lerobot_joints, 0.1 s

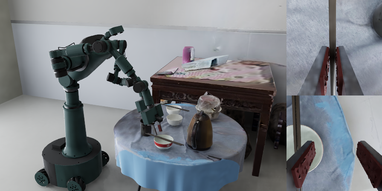R joints 57 89 85 57 1 24 14, 606 -350 158, 34 -9 -94, -27 -96 0, 45. L joints -141 -132 135 -73 35 88 -27, 438 -11 68, 34 -13 -93, -33 -95 1, 6. Camera 1004 -1677 880, -32 88 -34, 94 34 0
{"right_j1.pos": 57.3, "right_j2.pos": 89.0, "right_j3.pos": 84.6, "right_j4.pos": 56.9, "right_j5.pos": 0.7, "right_j6.pos": 24.4, "right_j7.pos": 14.0, "right_grip.pos": 53, "left_j1.pos": -140.6, "left_j2.pos": -131.9, "left_j3.pos": 135.0, "left_j4.pos": -72.8, "left_j5.pos": 34.6, "left_j6.pos": 87.6, "left_j7.pos": -27.0, "left_grip.pos": 7}

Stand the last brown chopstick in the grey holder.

{"right_j1.pos": 57.2, "right_j2.pos": 89.4, "right_j3.pos": 84.4, "right_j4.pos": 56.9, "right_j5.pos": 0.5, "right_j6.pos": 24.3, "right_j7.pos": 14.0, "right_grip.pos": 53, "left_j1.pos": -135.1, "left_j2.pos": -129.8, "left_j3.pos": 142.4, "left_j4.pos": -81.4, "left_j5.pos": 38.5, "left_j6.pos": 85.1, "left_j7.pos": -27.2, "left_grip.pos": 0}
